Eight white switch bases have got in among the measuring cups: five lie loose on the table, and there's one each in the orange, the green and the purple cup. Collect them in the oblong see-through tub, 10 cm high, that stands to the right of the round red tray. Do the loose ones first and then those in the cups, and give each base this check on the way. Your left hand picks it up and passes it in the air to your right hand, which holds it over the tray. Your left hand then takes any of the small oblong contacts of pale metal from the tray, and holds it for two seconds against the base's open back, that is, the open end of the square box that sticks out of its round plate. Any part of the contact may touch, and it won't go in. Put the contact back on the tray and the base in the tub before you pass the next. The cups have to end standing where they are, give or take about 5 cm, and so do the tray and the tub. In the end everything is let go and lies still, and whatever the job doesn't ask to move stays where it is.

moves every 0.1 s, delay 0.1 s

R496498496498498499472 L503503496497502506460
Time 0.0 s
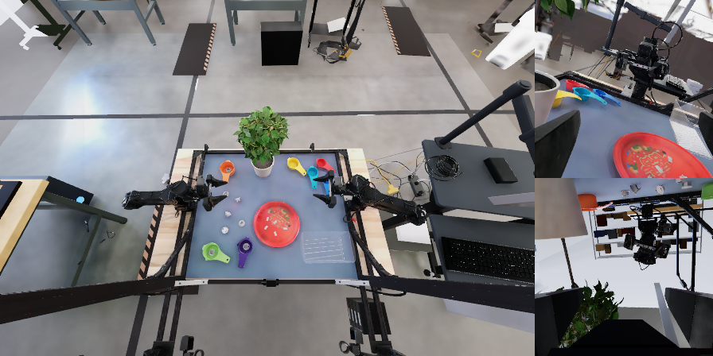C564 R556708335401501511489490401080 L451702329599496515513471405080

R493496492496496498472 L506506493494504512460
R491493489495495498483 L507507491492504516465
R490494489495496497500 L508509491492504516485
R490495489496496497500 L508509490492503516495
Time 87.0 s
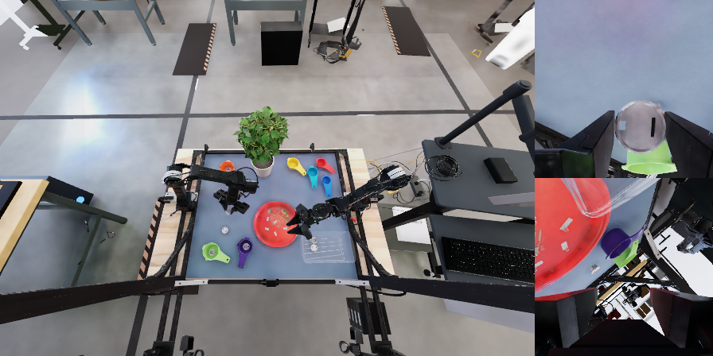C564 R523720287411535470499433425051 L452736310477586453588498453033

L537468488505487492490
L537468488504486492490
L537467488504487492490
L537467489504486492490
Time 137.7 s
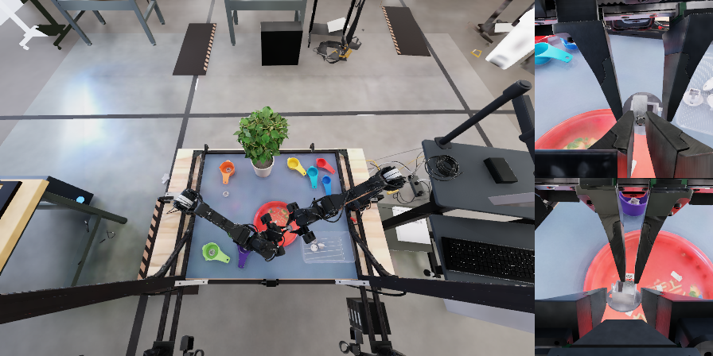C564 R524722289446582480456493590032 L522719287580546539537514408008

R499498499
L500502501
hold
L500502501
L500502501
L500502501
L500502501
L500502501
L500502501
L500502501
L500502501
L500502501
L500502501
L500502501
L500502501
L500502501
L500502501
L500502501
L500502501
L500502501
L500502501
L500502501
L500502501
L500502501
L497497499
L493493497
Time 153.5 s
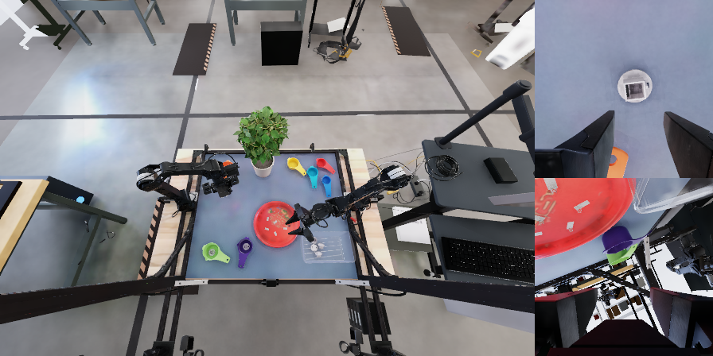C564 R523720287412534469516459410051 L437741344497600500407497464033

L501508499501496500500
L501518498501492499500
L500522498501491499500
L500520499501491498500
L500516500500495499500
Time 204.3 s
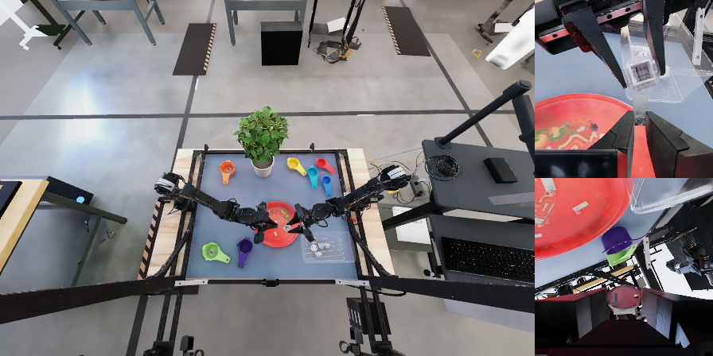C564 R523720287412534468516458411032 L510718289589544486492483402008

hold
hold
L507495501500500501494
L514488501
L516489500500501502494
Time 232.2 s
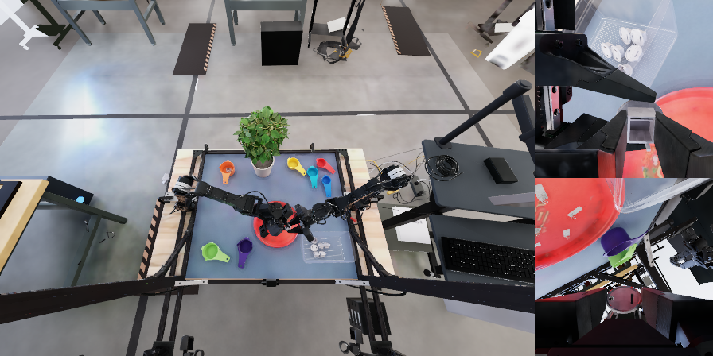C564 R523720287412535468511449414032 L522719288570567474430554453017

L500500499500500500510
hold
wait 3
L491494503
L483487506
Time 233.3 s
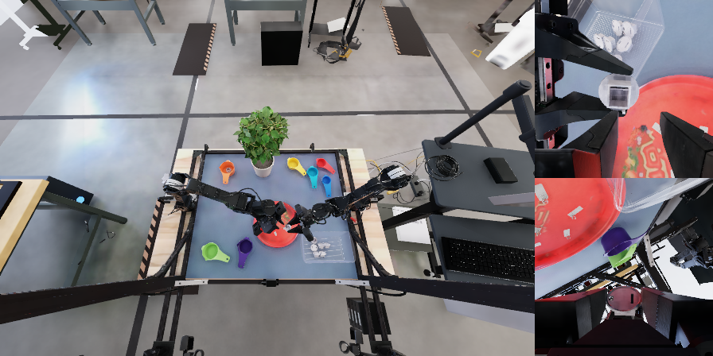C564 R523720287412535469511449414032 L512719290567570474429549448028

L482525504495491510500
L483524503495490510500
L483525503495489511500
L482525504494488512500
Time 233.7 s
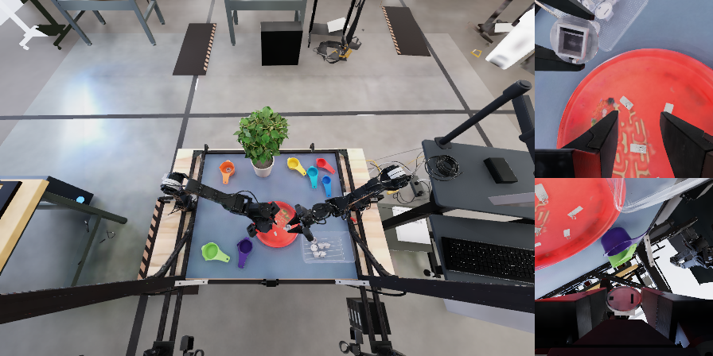C564 R523720287412535469511449414032 L505728291560577478432535436028

L483524503494488512500
L485522502495488512500
L492513502498492507500
L493510501497492507500
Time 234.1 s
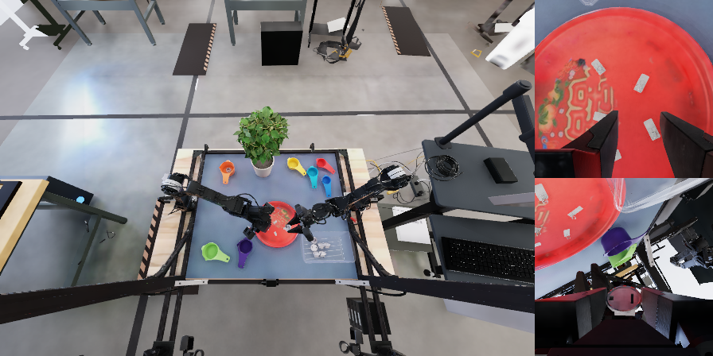C564 R523720287412535469511449414032 L499736292551584482439520424028

L493510502497490509500
L494508502497491508500
L496506502498491507500
L496507501498490508500
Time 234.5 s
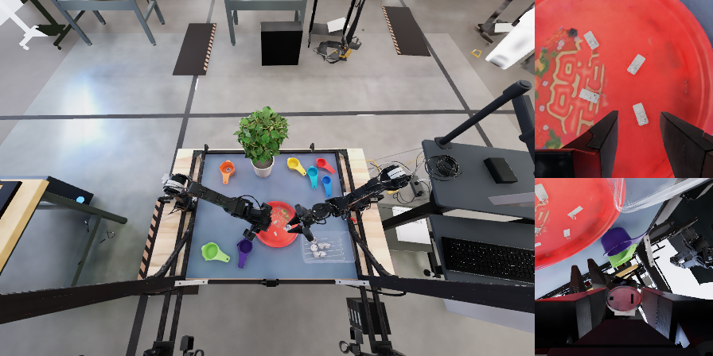C564 R523720287412535469511449414032 L497739293544588485446513417028

L497505501498492506500
L497504501498491506500
L497504501498490507500
L498502501499492506500
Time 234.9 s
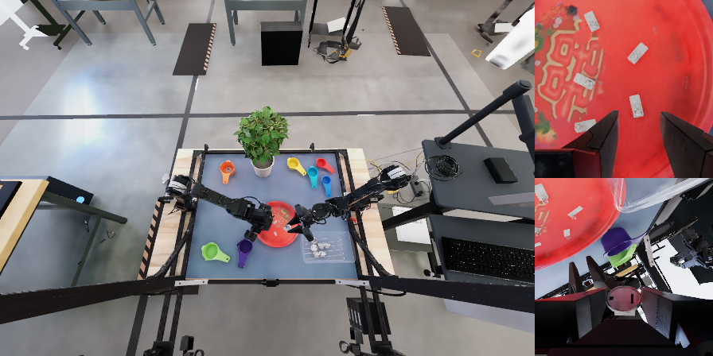C564 R523720287412535469511449414032 L495741293537592488458505410028

L498503501499493506500
L498503501499491506500
L499502501499493504500
L499502501500495503500
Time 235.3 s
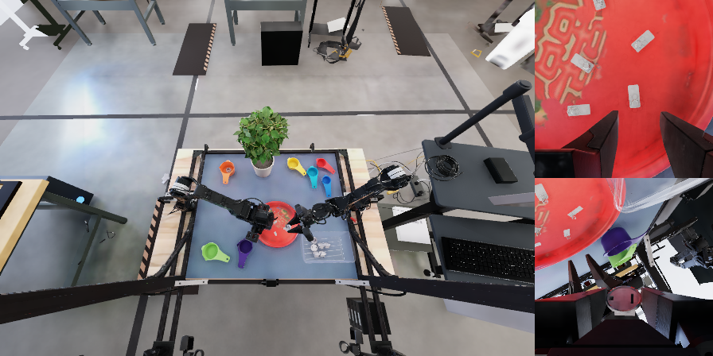C564 R523720287412535469511449414032 L494742293531595491468501405028

L498503501500494504500
L498502501500495503500
hold
hold
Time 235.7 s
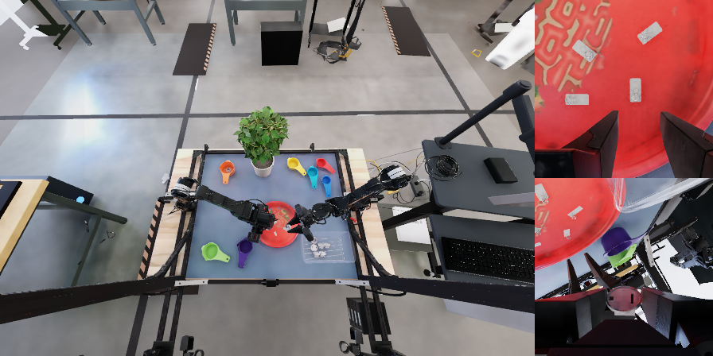C564 R523720287412535469511449414032 L494743293528596493472501404028

hold
L505506499500500500493
L509512498500499500493
L508515498500498500495
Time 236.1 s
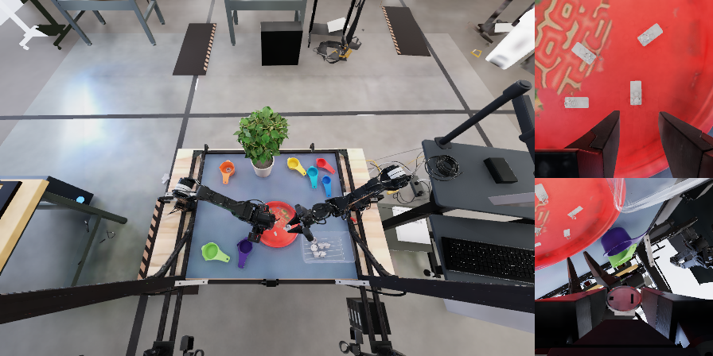C564 R523720287412535469511449414032 L495745293528596493472501404022

L506513498
L503511499
L501509500
L500508501
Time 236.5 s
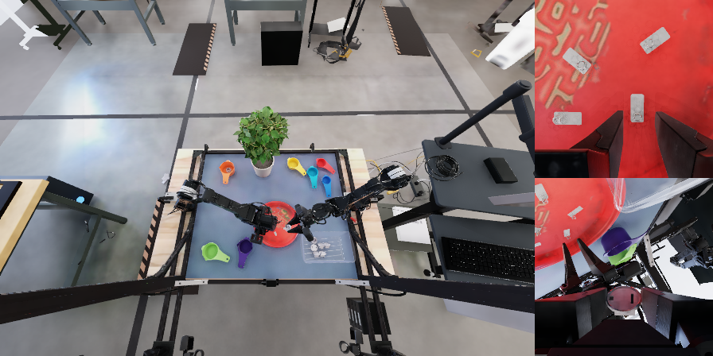C564 R523720287412535469511449414032 L497750292528596493474501404021

L500506500
L500504500
L500503501
L500502500500499500479
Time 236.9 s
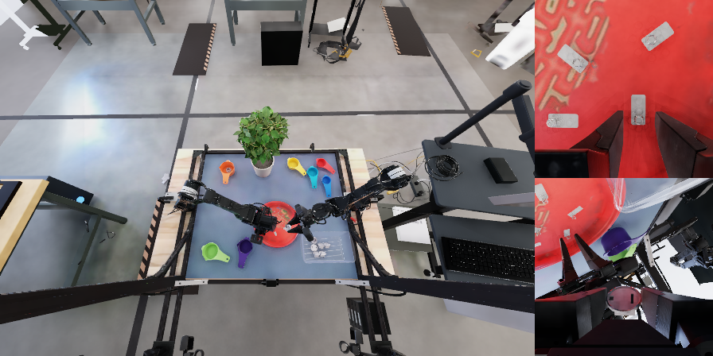C564 R523720287412535469511449414032 L497751292528596493474501404021

L500501500500499500479
L500500500500500500490
L500500500500500500494
L500500500500500500494
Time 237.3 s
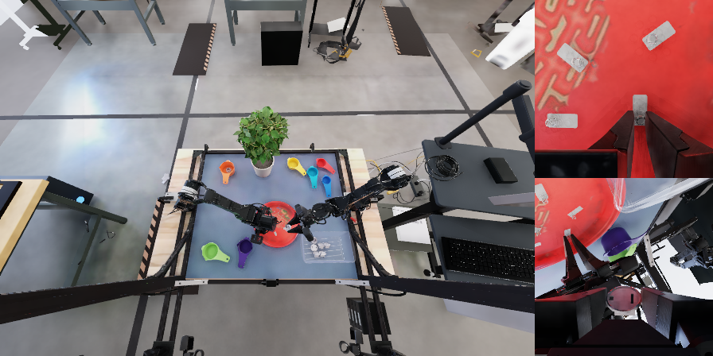C564 R523720287412535469511449414032 L497752292528596493474501403008

L500500500500500500494
L501491500499498499494
L501482499498497498494
L505473497496492493494
L508471495495488489494
L511470494493485487494
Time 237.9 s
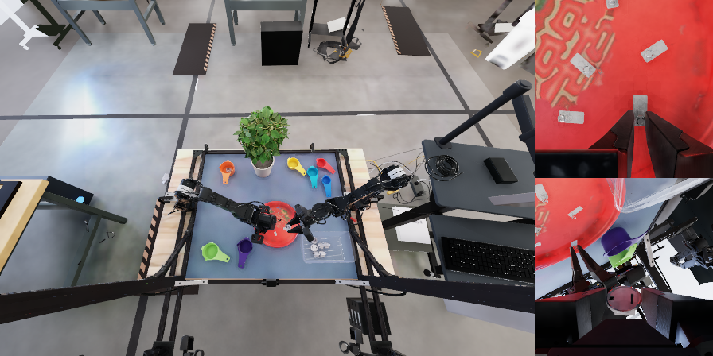C564 R523720287412535469511449414032 L499743291537593493484498401008

L512471493493486488494
L512470493492486488494
L512470493491486488494
L511472494491487487494
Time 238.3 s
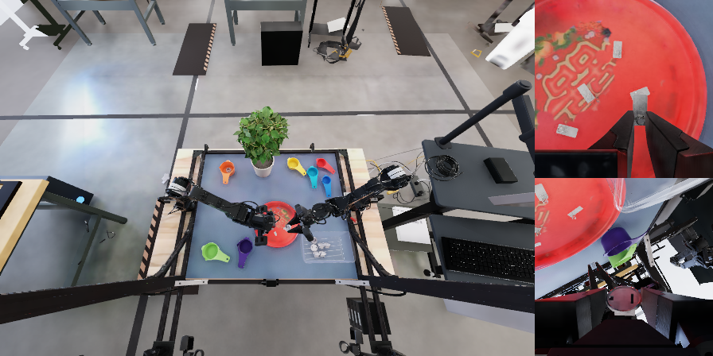C564 R523720287412535469511449414032 L504731288554584493503489401008

L511474494490488487494
L509478495490488488494
L508481496489488488494
L506484497489489488494
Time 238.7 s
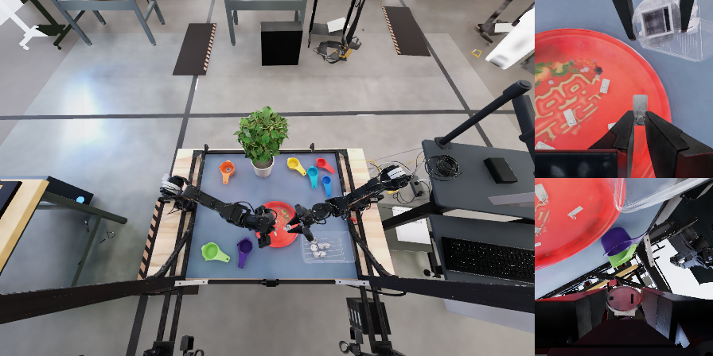C564 R523720287412535469511449414032 L508723286569572493517475405008

L506485497488490487494
L505488498488490487494
L504490498487490487494
L503492498487491488494
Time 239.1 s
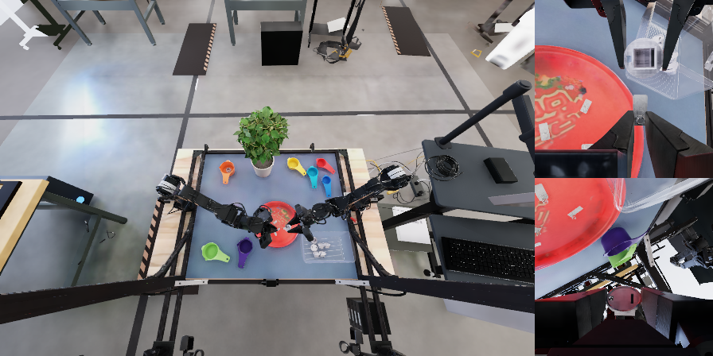C564 R523720287412535469511449414032 L510718285582557493523457413008

L503492499486492488494
L502496500492495493494
L501498500497498497494
hold
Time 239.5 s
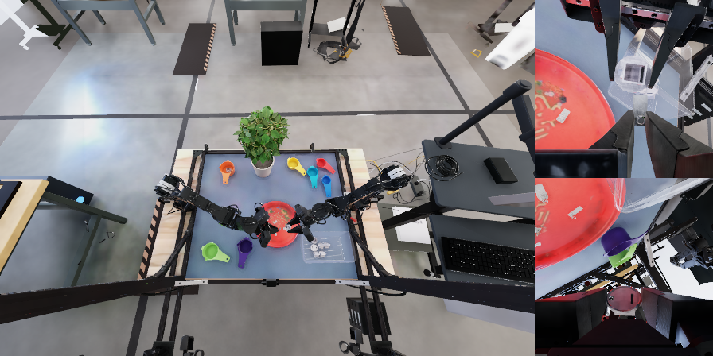C564 R523720287412535469511449414032 L511716285588547494525444421008

hold
hold
hold
L506497505
L512494510
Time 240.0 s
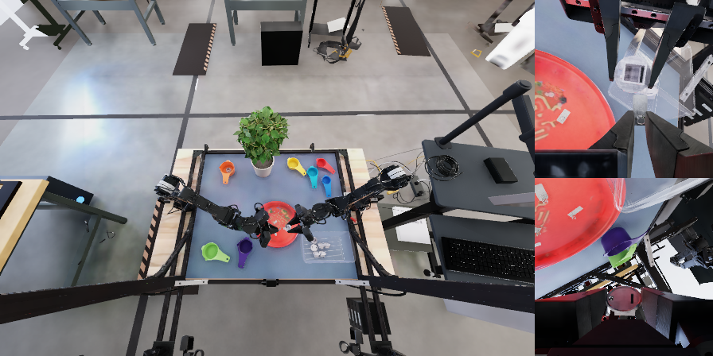C564 R523720287412535469511449414032 L512715285588547494524444421008

L510495507
L509496504
L511497503500500499494
L509498503
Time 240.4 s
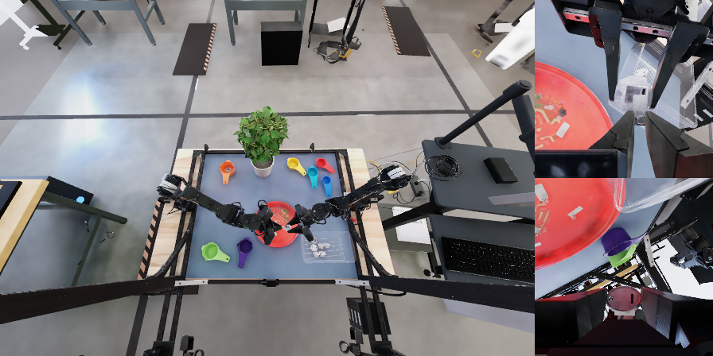C564 R523720287412535469511449414032 L516714288588547494524444421008

L507502501
L507503499
L505501500
L504501499
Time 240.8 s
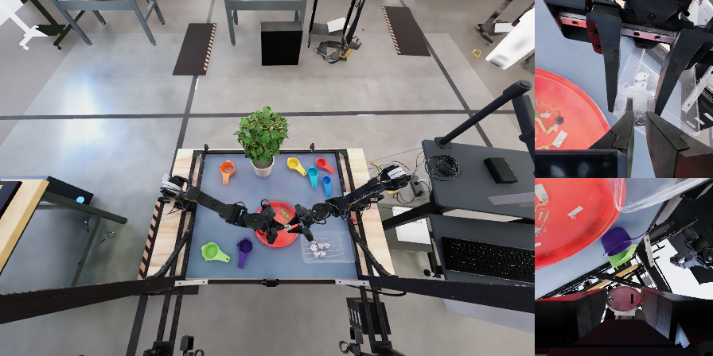C564 R523720287412535469511449414032 L519715288588547494524444421008

L504502498
L503502498
L503501499
L503502499
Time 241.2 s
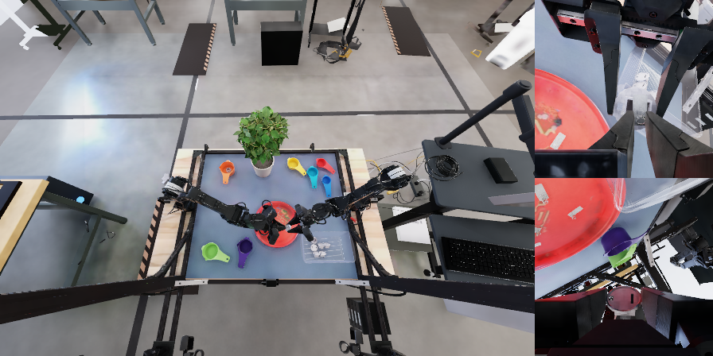C564 R523720287412535469511450414032 L520716287588547494524444421008

L504503499
L504503499
L503501499
hold
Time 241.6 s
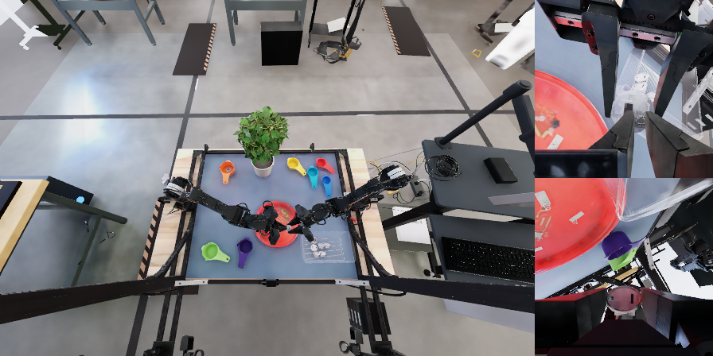C564 R524721286413536468511450414032 L521716287588546494524443421008

R499497500
R499497500
R499497501
R499498501
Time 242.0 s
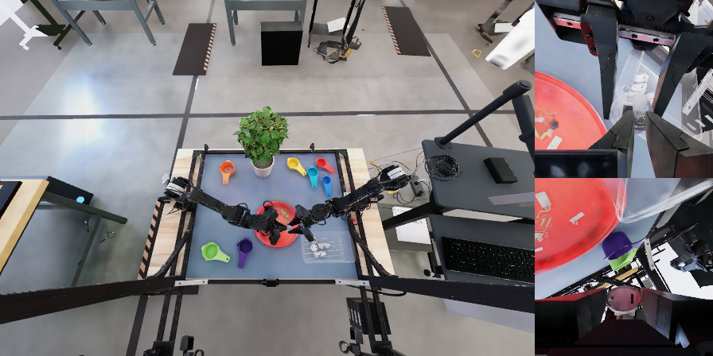C564 R524721286412536468510450414032 L521716287589546494524443421008

R499498500
hold
R499497500
R499498500
hold
R499498501
hold
R499498500
R499498500
hold
R499498501
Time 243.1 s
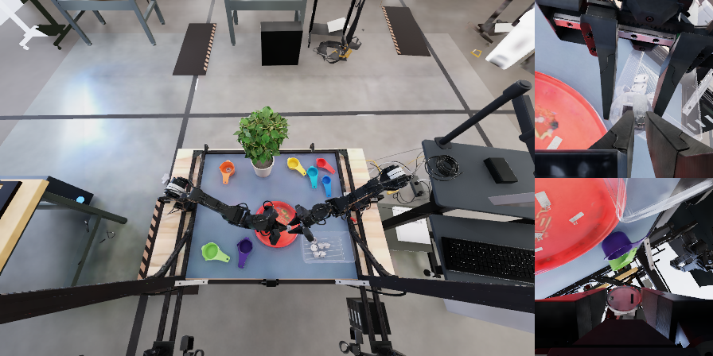C564 R524721286412536468511450414032 L521716287589546494524443421008

R499498500
hold
R499498500
R499498501
R499498501
R499498500
R499498501
R499498500
R499498500
R499498500 L496499501
L493496502
L489499504502501501494
L487502504503502502494
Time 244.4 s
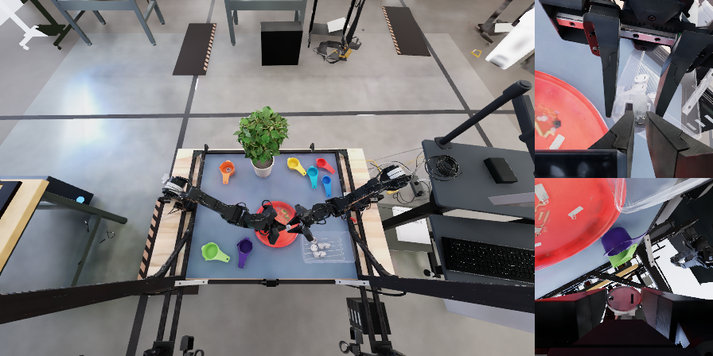C564 R523720287411534469511450414032 L519716288588547494524444421008

R501502500 L491501503502502502494
R506502497504499499490 L493505502504502503494
R512501495507498498490 L493509502506503505494
R514501493509497497490 L492512502507504507494
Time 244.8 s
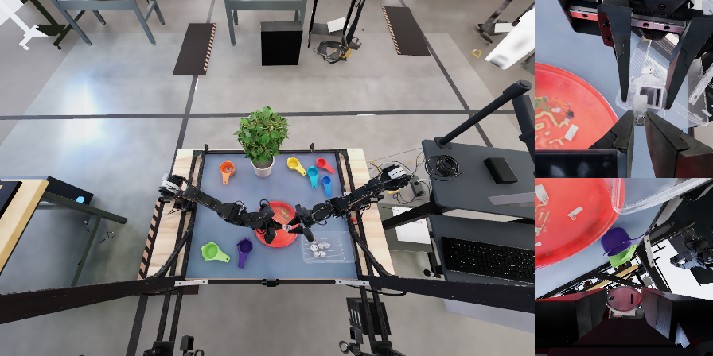C564 R525720286412537469511453412032 L515718289586551494524450417008

R511502495507497497490 L493510501505504506494
R511502495508497498490 L494510501506505506494
R512502495510496498490 L493512502508506507494
R513502494511496497490 L492513501509506509494
